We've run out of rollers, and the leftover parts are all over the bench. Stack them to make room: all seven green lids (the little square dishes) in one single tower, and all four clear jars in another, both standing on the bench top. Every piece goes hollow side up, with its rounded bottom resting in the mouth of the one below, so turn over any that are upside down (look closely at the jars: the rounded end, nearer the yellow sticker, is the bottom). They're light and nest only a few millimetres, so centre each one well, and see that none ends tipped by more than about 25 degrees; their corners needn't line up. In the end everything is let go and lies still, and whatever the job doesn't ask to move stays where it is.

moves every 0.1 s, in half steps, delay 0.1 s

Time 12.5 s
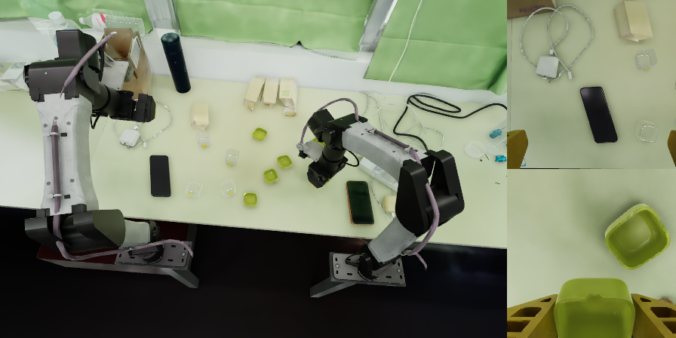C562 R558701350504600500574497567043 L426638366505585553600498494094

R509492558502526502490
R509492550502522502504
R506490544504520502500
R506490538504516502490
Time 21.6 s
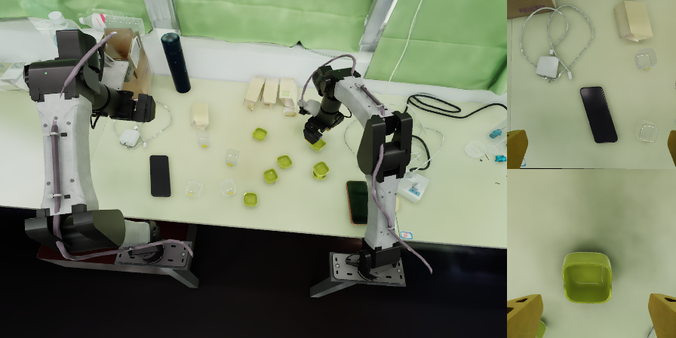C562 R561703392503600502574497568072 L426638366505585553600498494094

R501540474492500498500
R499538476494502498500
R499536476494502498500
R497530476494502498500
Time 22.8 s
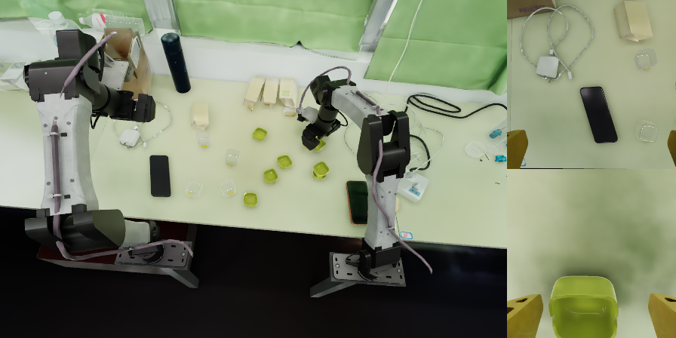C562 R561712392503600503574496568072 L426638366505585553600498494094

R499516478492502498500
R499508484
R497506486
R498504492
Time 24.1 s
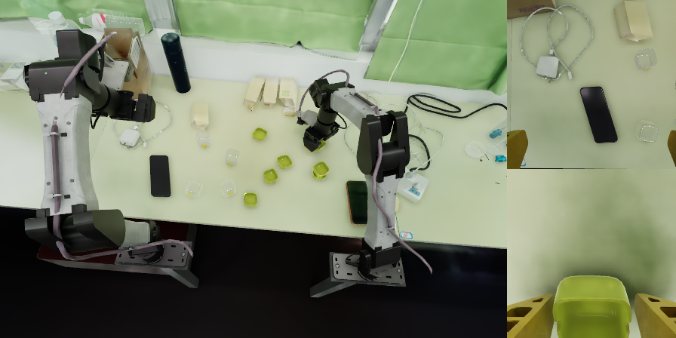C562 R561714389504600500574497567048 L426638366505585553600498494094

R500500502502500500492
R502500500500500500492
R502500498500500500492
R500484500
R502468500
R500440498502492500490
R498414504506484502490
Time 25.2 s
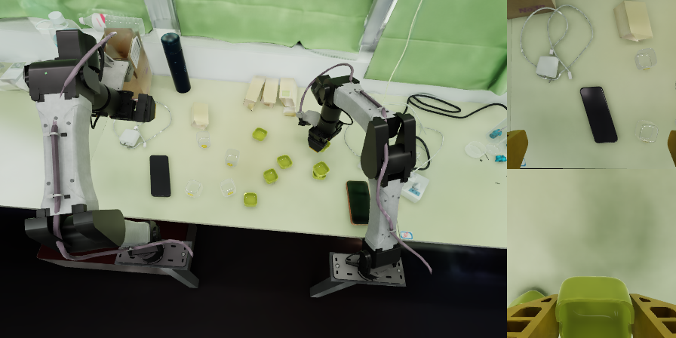C562 R562702381505600496565500576043 L426638366505585553600498494094

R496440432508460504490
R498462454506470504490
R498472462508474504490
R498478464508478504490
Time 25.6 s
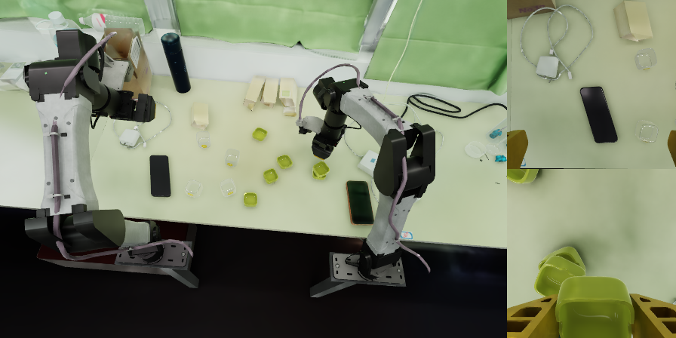C562 R562695370504600497551501586043 L426638366505585553600498494094

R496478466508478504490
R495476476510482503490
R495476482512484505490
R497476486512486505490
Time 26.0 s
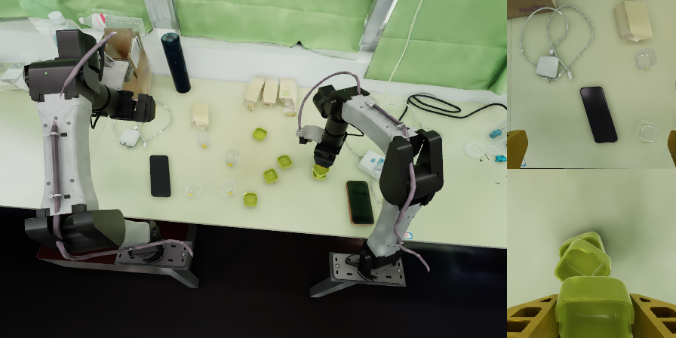C562 R562695364505600496544502590043 L426638366505585553600498494094

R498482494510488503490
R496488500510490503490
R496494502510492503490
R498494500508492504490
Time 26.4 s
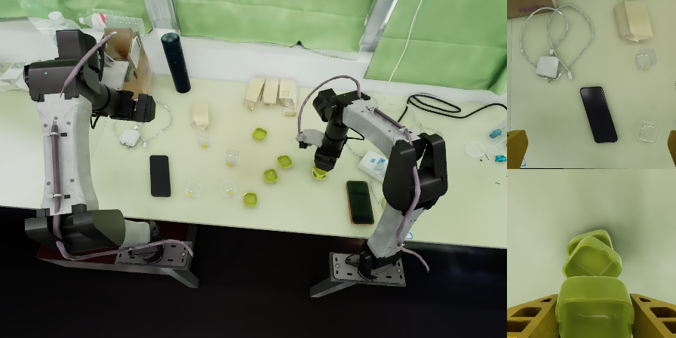C562 R562697362504600497540501592043 L426638366505585553600498494094

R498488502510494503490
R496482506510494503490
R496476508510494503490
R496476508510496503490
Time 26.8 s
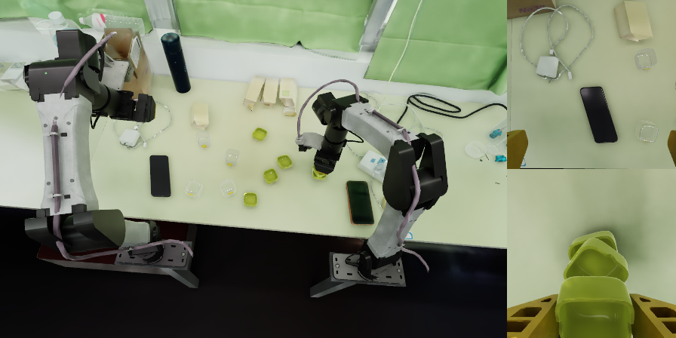C562 R562698361504600496539502592043 L426638366505585553600498494094

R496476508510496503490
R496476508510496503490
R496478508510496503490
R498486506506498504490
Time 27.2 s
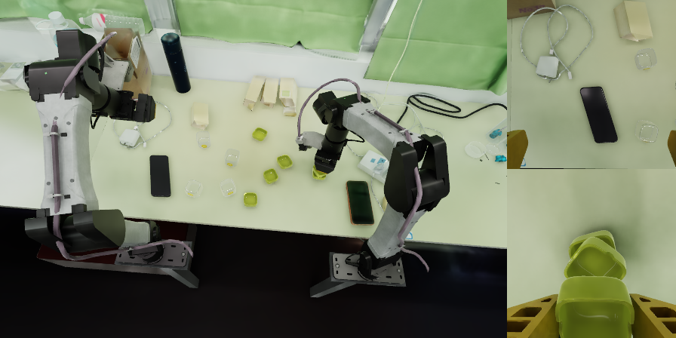C562 R562697361504600498538500592043 L426638366505585553600498494094

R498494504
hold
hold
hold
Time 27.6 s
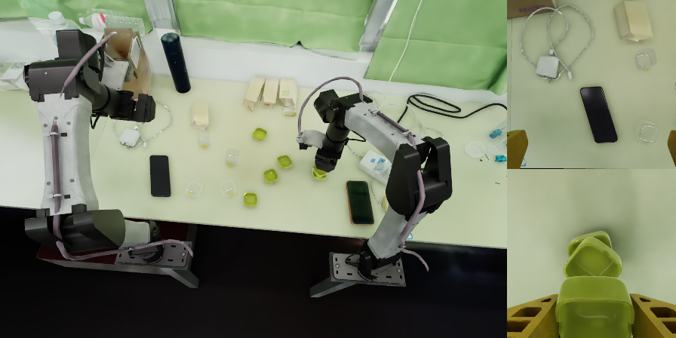C562 R562696362503600500537499593043 L426638366505585553600498494094

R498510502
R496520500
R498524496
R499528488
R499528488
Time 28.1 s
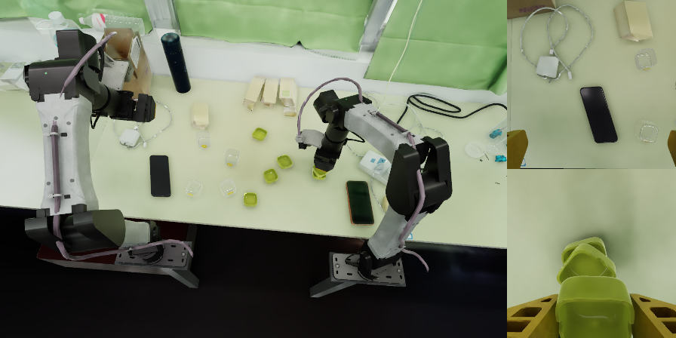C562 R561697363502600503537496593043 L426638366505585553600498494094

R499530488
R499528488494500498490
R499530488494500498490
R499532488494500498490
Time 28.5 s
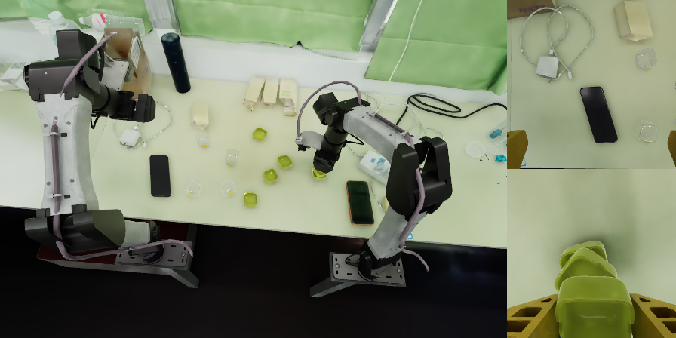C562 R561699363502600504537496593043 L426638366505585553600498494094

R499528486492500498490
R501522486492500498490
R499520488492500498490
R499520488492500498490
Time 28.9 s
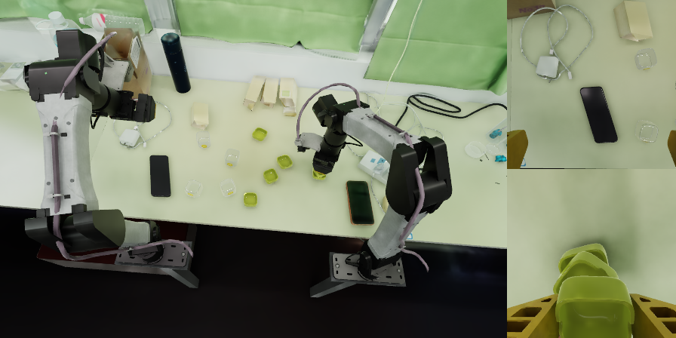C562 R561701363502600504537496593043 L426638366505585553600498494094

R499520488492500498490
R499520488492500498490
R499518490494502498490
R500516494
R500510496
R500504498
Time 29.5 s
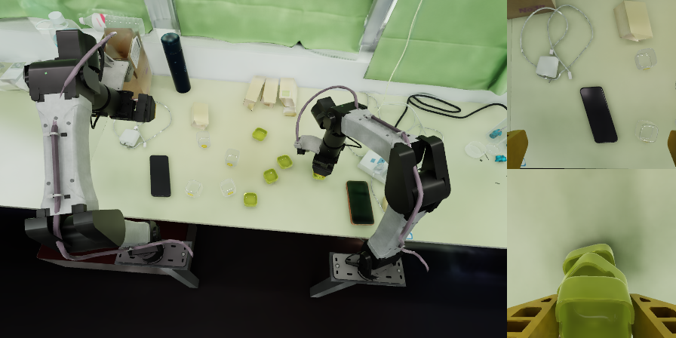C562 R561702362502600502536498593043 L426638366505585553600498494094

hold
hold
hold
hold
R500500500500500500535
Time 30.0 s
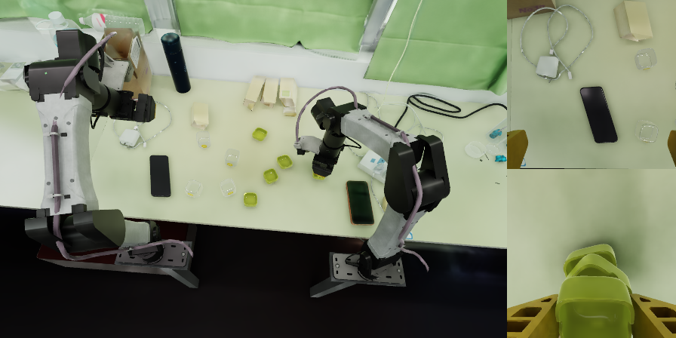C562 R561703361502600501537498593043 L426638366505585553600498494094

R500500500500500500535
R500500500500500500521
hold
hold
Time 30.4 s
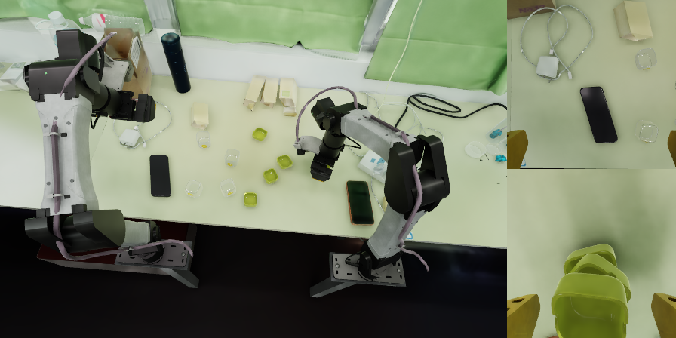C562 R561703361502600501537498593077 L426638366505585553600498494094

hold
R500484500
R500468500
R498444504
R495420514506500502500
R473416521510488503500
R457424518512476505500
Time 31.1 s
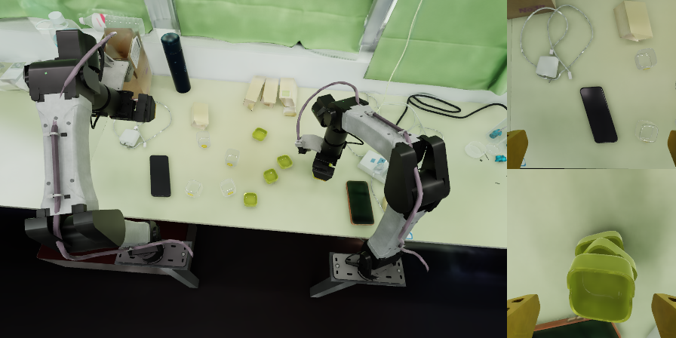C562 R561697360504600497537502593077 L426638366505585553600498494094

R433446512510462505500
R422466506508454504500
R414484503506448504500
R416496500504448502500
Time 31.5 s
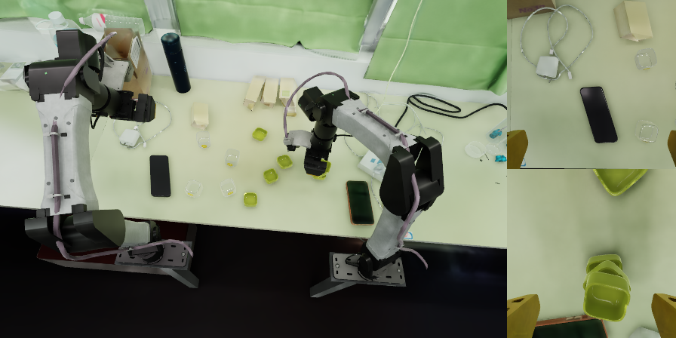C562 R550691360502600501520499598077 L426638366505585553600498494094

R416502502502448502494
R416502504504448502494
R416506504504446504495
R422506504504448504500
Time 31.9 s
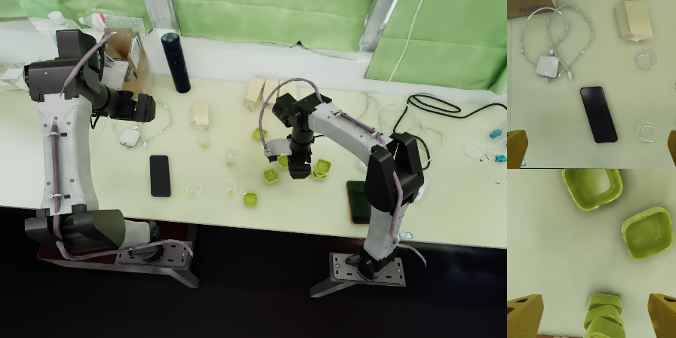C562 R537694359503600500493501600071 L426638366505585553600498494094

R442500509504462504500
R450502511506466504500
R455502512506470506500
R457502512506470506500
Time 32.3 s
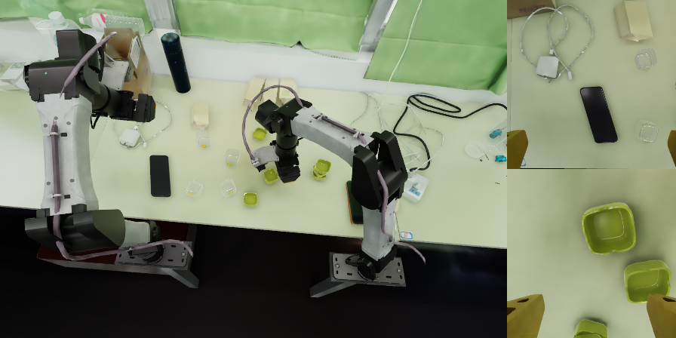C562 R528698358503600499474502597070 L426638366505585553600498494094

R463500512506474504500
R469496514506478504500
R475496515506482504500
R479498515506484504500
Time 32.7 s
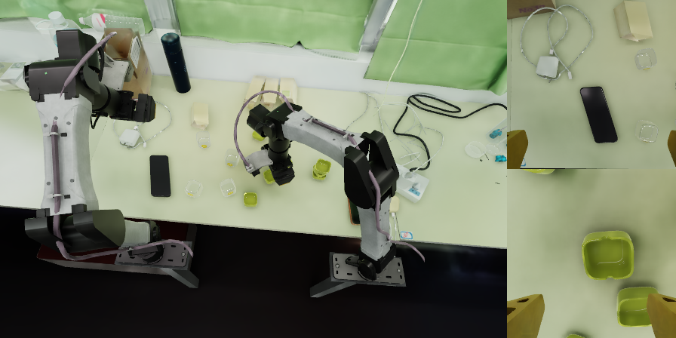C562 R524701358503600499464502593070 L426638366505585553600498494094

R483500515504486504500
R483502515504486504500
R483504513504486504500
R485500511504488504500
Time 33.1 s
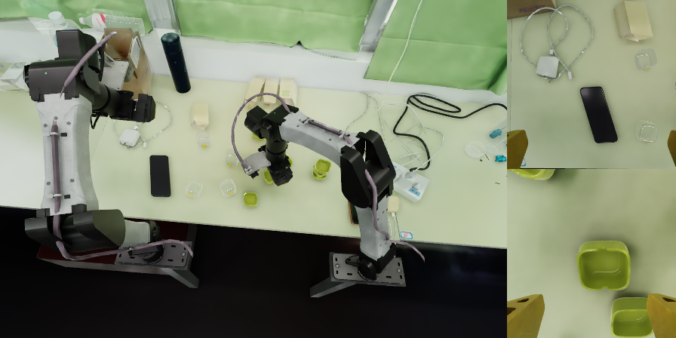C562 R522703358502600500460501591070 L426638366505585553600498494094

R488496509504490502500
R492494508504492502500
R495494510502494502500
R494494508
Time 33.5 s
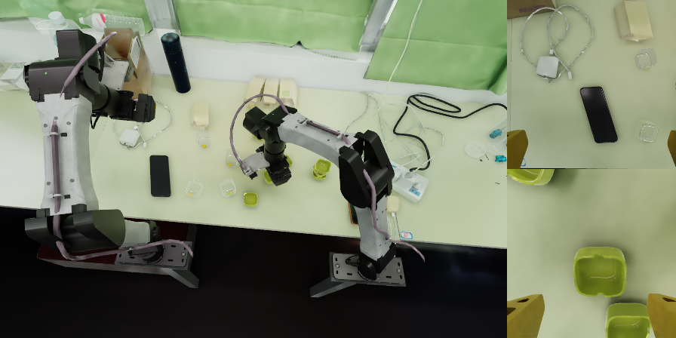C562 R521703358501600500457500590070 L426638366505585553600498494094

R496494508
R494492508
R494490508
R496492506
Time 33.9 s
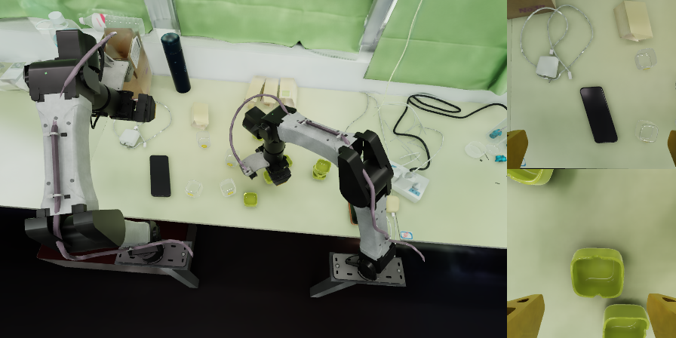C562 R520703359501600501455500590070 L426638366505585553600498494094

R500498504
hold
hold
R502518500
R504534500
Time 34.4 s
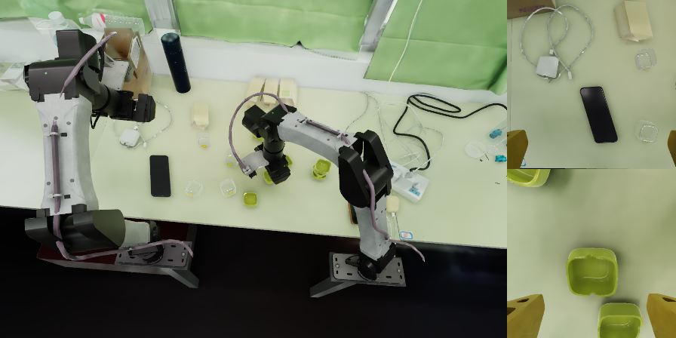C562 R520703360500600502455498589070 L426638366505585553600498494094

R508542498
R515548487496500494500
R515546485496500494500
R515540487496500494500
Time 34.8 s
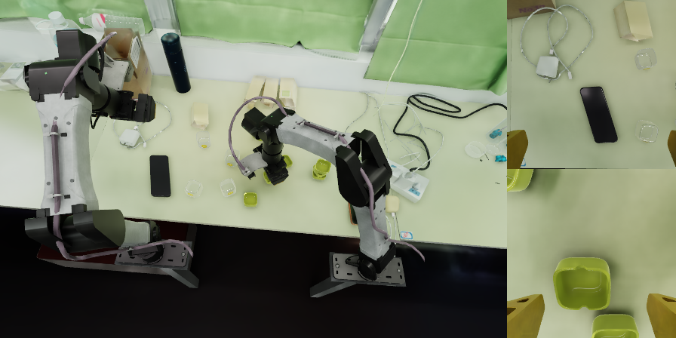C562 R519707361498600504455496589070 L426638366505585553600498494094

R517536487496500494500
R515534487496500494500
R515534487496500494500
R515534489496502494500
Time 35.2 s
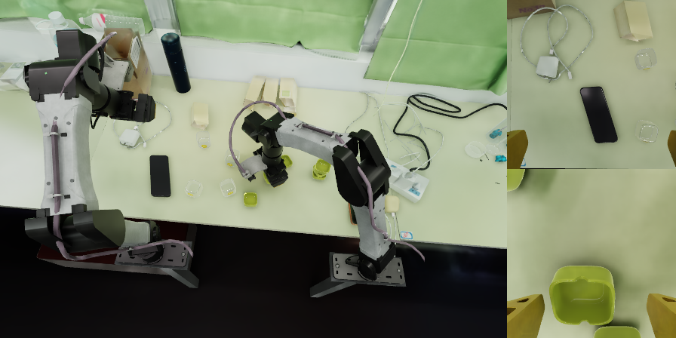C562 R519710361498600503455496589070 L426638366505585553600498494094

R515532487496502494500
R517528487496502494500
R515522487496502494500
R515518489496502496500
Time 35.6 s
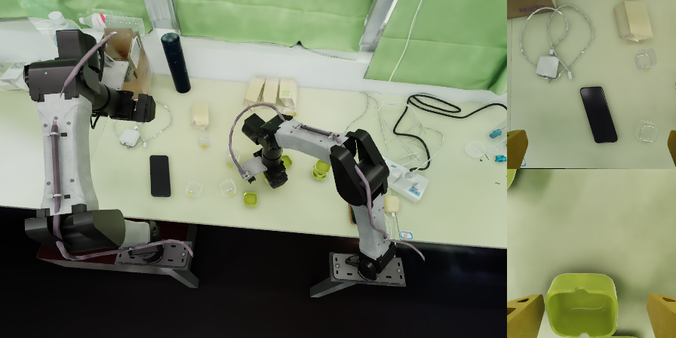C562 R519712361498600503455496589070 L426638366505585553600498494094

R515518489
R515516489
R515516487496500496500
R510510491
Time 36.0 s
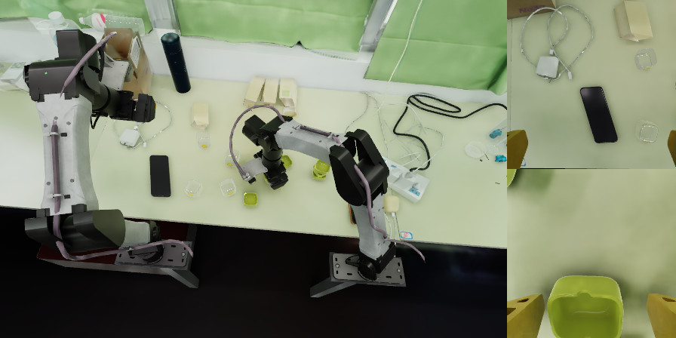C562 R520713360499600502455498589070 L426638366505585553600498494094

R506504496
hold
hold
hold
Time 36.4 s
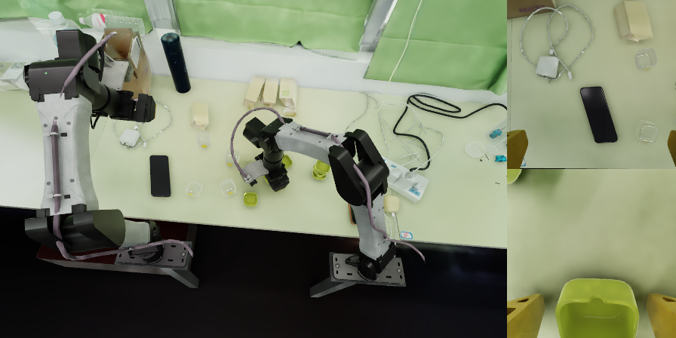C562 R521715359500600501455499589070 L426638366505585553600498494094

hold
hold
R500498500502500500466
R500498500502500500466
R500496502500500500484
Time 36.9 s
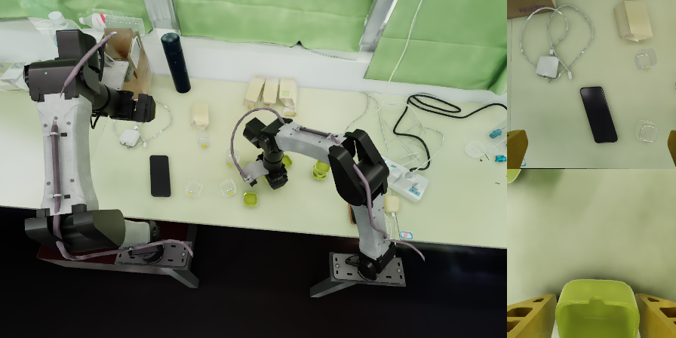C562 R520715359500600501454499589048 L426638366505585553600498494094

R502496500500500498494
R500496500500500500494
R498496502502500500493
R498482502
R500466502500500500504
R510440505502504500500
R511418515506506506490
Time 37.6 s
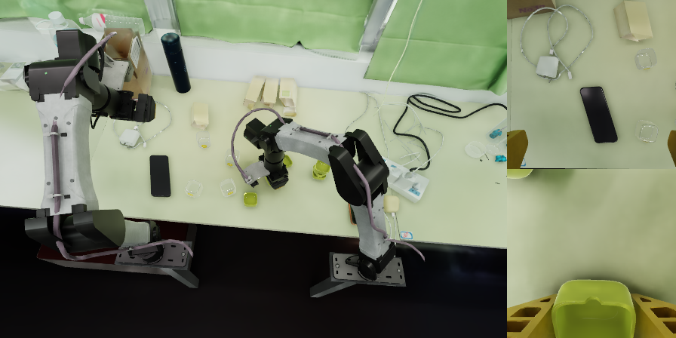C562 R522714357503600498454503589044 L426638366505585553600498494094

R540398528511510509490
R566388535513514509504
R576400534513514509500
R573420526510510507500
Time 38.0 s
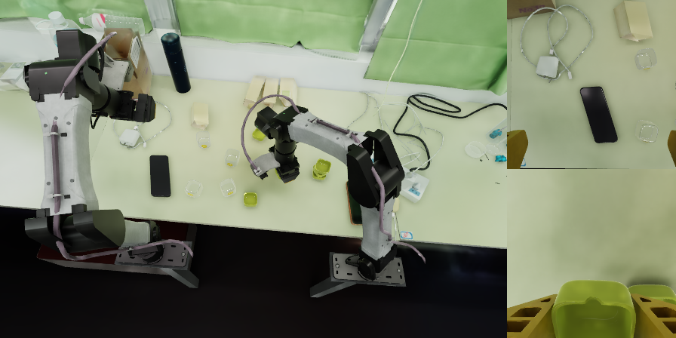C562 R531702359503600499460502592043 L426638366505585553600498494094

R573438518506508504500
R579452510502506502500
R581456510502506500500
R577458508502506502500
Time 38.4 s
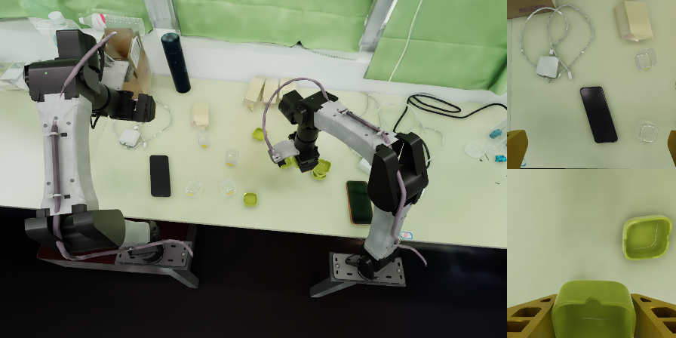C562 R543693362501600501466500594043 L426638366505585553600498494094

R554468505
R546476502504502502500
R542484498
R542486500502502500500
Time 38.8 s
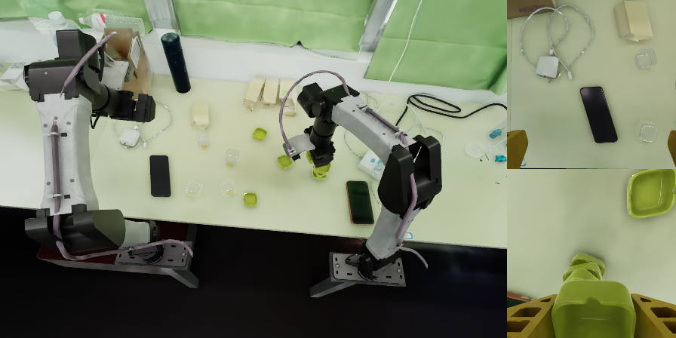C562 R552689364500600501469499595044 L426638366505585553600498494094

R538486500
R532486498502502500500
R528486499
R520492499
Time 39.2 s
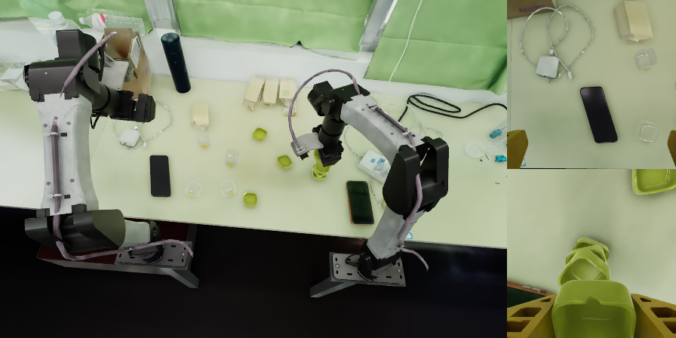C562 R558688364500600501471499596044 L426638366505585553600498494094

R516500497
R512506495
R512506497502502500500
R508500502
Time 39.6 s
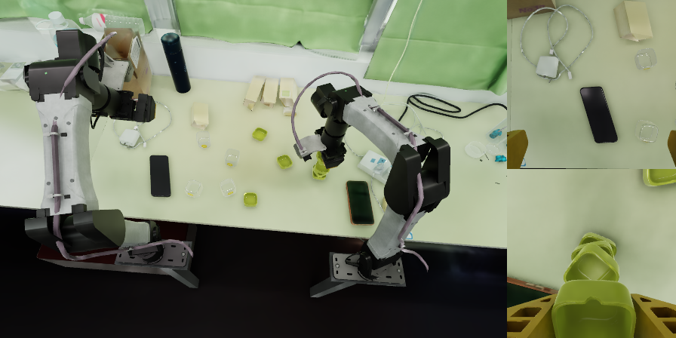C562 R560690363501600499471501596044 L426638366505585553600498494094

R506494504504502502490
R506492504504502502504
R506490504
R504490504
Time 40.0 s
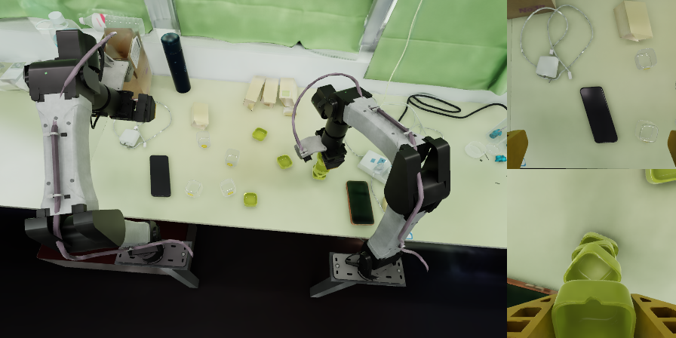C562 R560691363501600499471501596043 L426638366505585553600498494094

R502490502
R502492502
R502494500
hold
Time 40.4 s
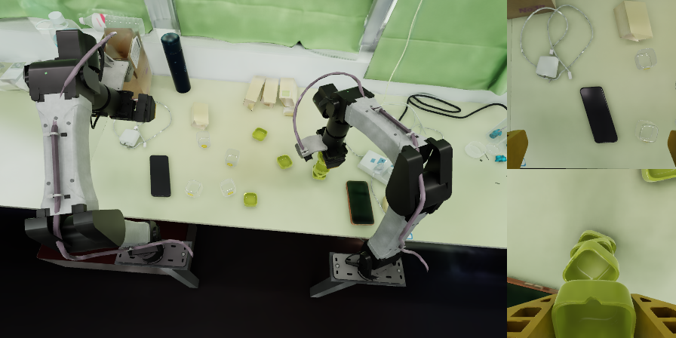C562 R561690363500600501472499596043 L426638366505585553600498494094

hold
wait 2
R500512500
R502524498
R504528496
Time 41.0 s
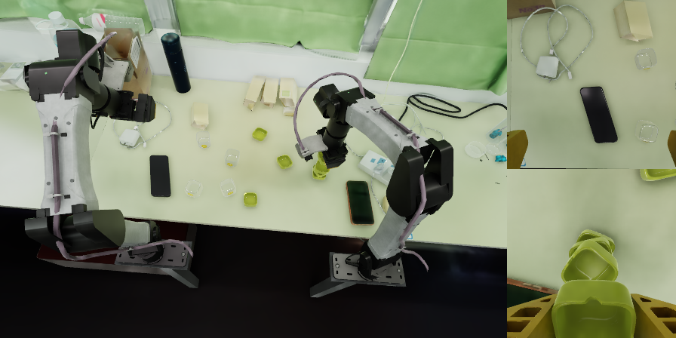C562 R561691363500600502472498596044 L426638366505585553600498494094

R504524494
R502518496
R502516496
R502514498
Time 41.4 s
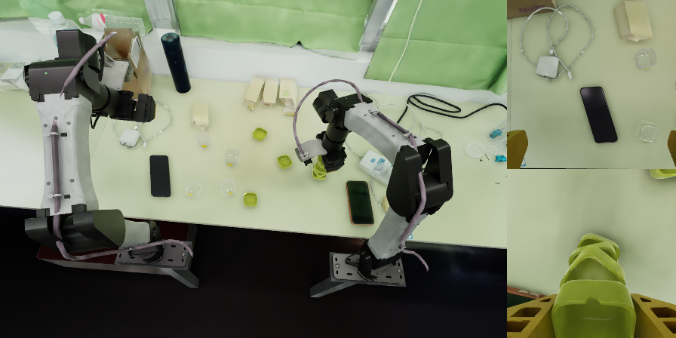C562 R561695363500600501472499596044 L426638366505585553600498494094

R502514498500500500490
R502514498500500500504
R500510498
R500504498
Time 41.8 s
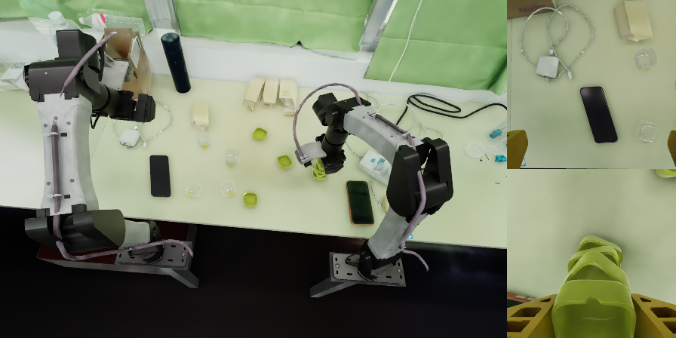C562 R561698362500600501472499596043 L426638366505585553600498494094

hold
hold
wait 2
R500500500500500500535
R500500500500500500535
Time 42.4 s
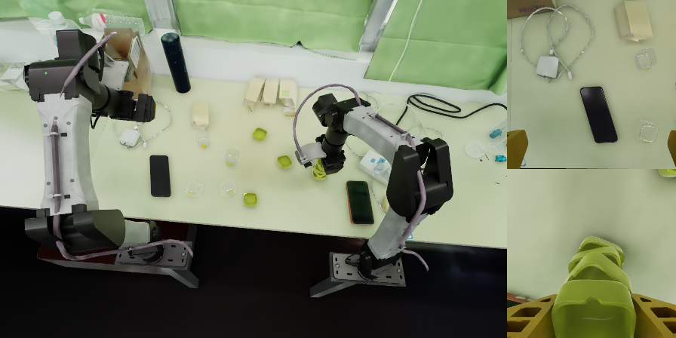C562 R561698362500600501472499596051 L426638366505585553600498494094

R500500500500500500519
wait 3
R500482500
R500466500
R498442504
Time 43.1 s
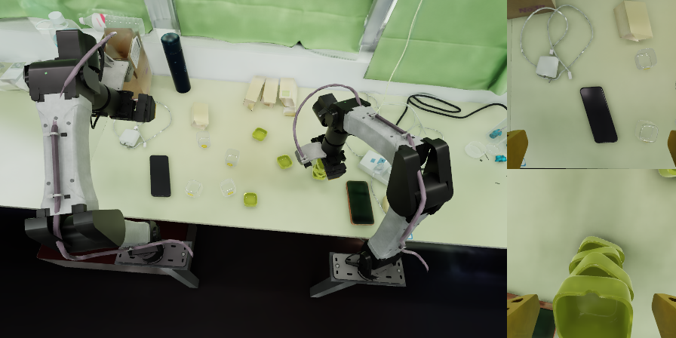C562 R562698362500600500472500596077 L426638366505585553600498494094

R495420514506500502500
R467418516508498504500
R442426511508496506500
R418452502504496508500
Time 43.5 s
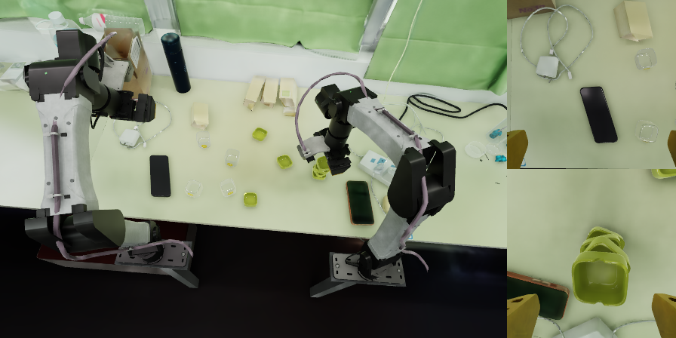C562 R561688361501600500471500596077 L426638366505585553600498494094

R406474495500498508500
R401492491496500508500
R425504492494502504500
R423512492492504504500
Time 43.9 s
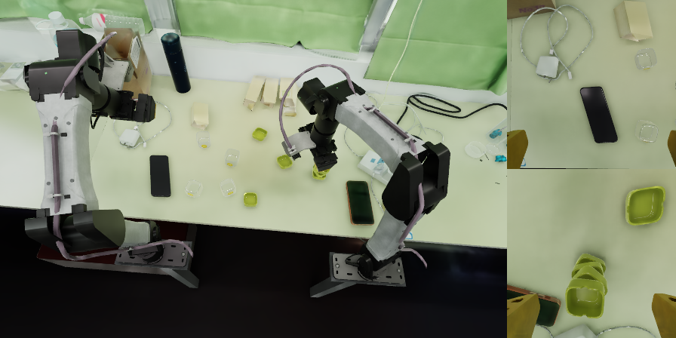C562 R548682361497600503466496594077 L426638366505585553600498494094

R417512492494504504500
R401514489494502504500
R423514490494502504500
R423516492492502504500
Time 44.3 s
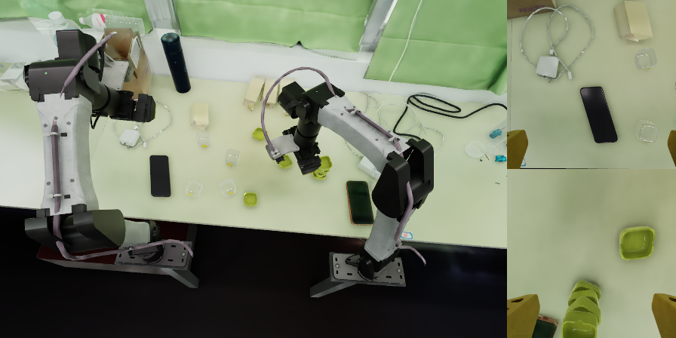C562 R536683358495600502464497593077 L426638366505585553600498494094

R417516492494502504500
R401520487494500506500
R421520486492502504500
R421522490494502504500
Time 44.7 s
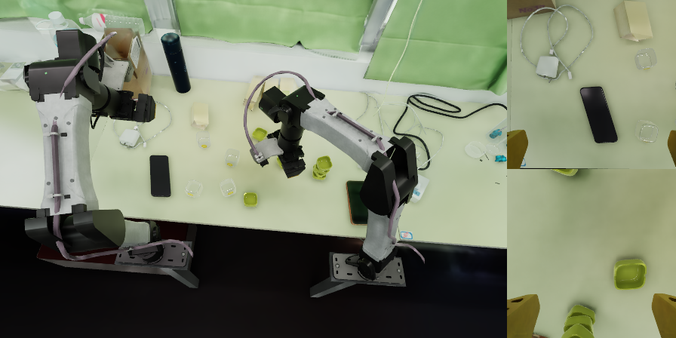C562 R525685356493600500462497592077 L426638366505585553600498494094

R413522493494502506500
R399528487494500506500
R417524488494502504500
R419528488494502504496
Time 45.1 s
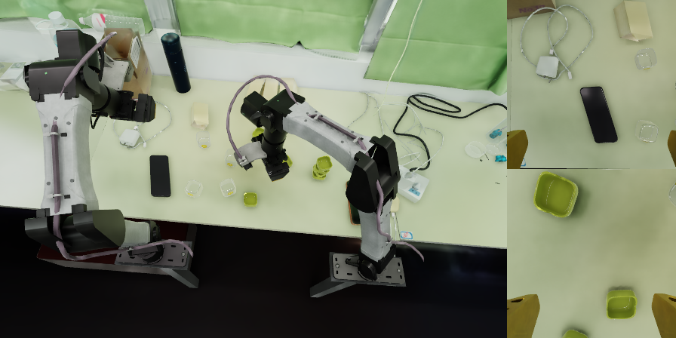C562 R514687355491600499460497592077 L426638366505585553600498494094

R415528490494502506500
R403536485494500506500
R421532484494500504500
R429536486494500504500
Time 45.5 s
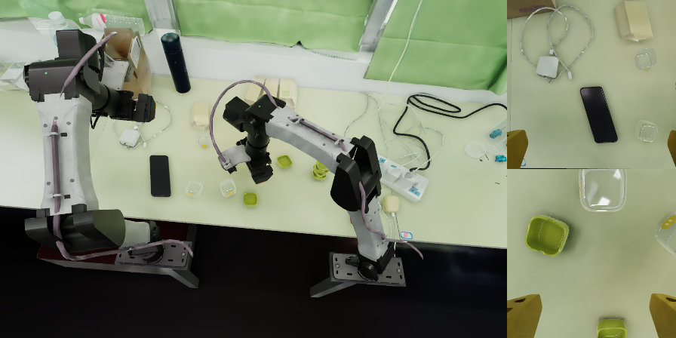C562 R503690353489599498459497591074 L426638366505585553600498494094

R433534489494500504500
R433536489494500504500
R439538485494500502500
R447534487
